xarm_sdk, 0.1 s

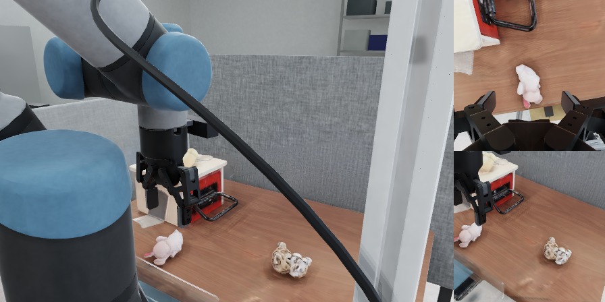R 231 96 78, -1 0 -100, -20 -98 0, 85. Camera -158 -280 354, 80 52 -30, 55 -84 0
arm.set_servo_cartesian([231.0, 96.3, 78.0, -179.9, 0.4, -11.6])
arm.set_gripper_position(849)

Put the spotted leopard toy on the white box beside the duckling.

arm.set_servo_cartesian([258.6, 56.6, 80.1, -179.9, 0.4, -7.6])
arm.set_gripper_position(850)
